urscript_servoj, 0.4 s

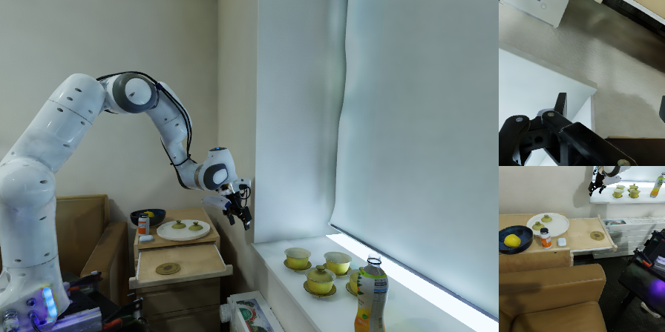R joints -11 33 3 -112 -10 163 8, 683 -86 153, 29 -5 -96, 16 99 -1, 85. Camera -204 -847 558, 77 62 -13, 62 -78 -1
servoj([-0.1835, 0.5787, 0.0481, -1.9626, -0.1746, 2.8497, 0.1334])
rq_move(0)

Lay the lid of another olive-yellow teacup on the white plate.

servoj([-0.3937, 0.4953, 0.0355, -2.0318, -0.0803, 2.8343, 0.0605])
